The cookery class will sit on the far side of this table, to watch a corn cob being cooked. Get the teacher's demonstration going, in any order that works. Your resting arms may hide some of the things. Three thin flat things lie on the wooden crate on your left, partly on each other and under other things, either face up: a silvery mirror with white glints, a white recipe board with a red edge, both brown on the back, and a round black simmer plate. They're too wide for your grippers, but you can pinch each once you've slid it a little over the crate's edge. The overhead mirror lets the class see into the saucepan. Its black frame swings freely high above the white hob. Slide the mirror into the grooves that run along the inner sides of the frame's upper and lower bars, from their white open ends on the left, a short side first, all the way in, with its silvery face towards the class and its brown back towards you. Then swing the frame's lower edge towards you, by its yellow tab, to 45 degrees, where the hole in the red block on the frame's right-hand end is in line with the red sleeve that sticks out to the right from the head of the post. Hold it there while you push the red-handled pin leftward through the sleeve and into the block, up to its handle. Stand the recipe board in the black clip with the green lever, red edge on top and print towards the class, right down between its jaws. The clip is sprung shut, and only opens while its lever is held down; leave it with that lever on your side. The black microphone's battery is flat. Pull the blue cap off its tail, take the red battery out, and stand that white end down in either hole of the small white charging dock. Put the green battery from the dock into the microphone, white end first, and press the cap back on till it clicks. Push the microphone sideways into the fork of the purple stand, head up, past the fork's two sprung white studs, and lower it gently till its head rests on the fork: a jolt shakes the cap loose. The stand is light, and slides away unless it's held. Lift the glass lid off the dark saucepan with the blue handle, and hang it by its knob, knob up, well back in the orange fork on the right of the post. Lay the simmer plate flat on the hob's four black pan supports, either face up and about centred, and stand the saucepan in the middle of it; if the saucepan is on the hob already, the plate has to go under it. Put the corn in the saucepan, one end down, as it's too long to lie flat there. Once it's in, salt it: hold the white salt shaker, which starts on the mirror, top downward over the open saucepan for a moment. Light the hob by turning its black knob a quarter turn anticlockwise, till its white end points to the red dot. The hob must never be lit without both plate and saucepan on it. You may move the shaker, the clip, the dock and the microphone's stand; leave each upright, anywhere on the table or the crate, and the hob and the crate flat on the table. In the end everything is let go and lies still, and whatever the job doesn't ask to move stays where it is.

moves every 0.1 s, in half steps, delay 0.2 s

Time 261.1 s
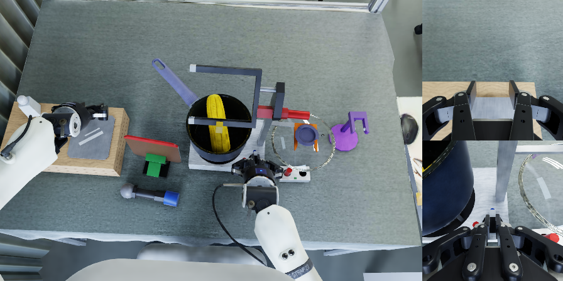C570 R529733324506574567600500492011e554694228 L419721357504579561400500506049e391658267

L504514506
L502512506
L504506502
hold
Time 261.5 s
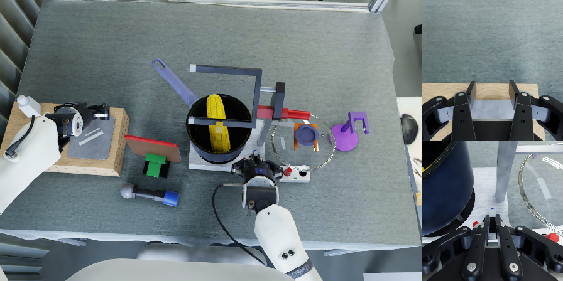C570 R529733324506574567600500492011e554694228 L419724358504579561400500506049e393659268

hold
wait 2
L502510500
L500518500
L500526498
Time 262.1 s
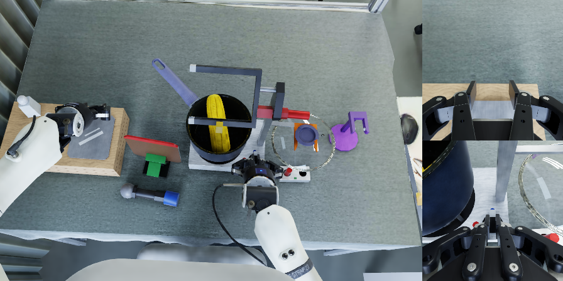C570 R529733324506574567600500492011e554694228 L419724359504579561400500506049e393660268

L500526498
L502518498
L500510496
L499510482
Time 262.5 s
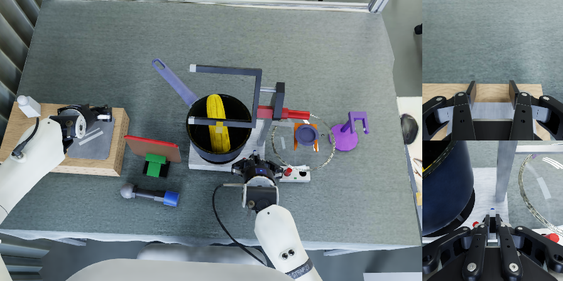C570 R529733324506574567600500492011e554694228 L419727359504578562400500506050e395661268

L499510472
L496510460
L494510454
L492510454
